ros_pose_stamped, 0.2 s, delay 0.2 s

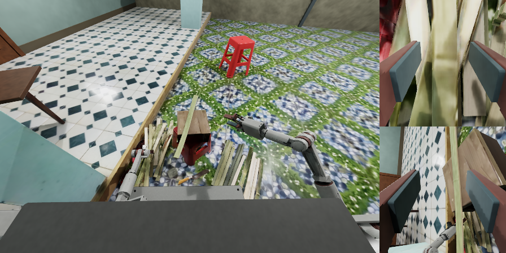R 567 -220 576, 74 53 -42, -13 -49 -86, 45. L 618 320 106, 48 2 -88, 5 -100 1, 48. Base. Camera 117 0 1094, 61 -2 -79, -2 -100 2
right_pose: {position: {x: 0.5671, y: -0.2196, z: 0.5765}, orientation: {x: -0.802, y: 0.255, z: -0.320, w: 0.435}}
right_gripper: {position: 0.0453}
left_pose: {position: {x: 0.6179, y: 0.3197, z: 0.1058}, orientation: {x: -0.968, y: -0.025, z: -0.248, w: 0.004}}
left_gripper: {position: 0.0475}
base: {forward: 0.0000, left: 0.0000, turn_left: 0.000}

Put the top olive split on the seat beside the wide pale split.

right_pose: {position: {x: 0.5673, y: -0.2198, z: 0.5764}, orientation: {x: -0.802, y: 0.255, z: -0.321, w: 0.434}}
right_gripper: {position: 0.0459}
left_pose: {position: {x: 0.6190, y: 0.3171, z: 0.1012}, orientation: {x: -0.971, y: -0.026, z: -0.240, w: 0.003}}
left_gripper: {position: 0.0469}
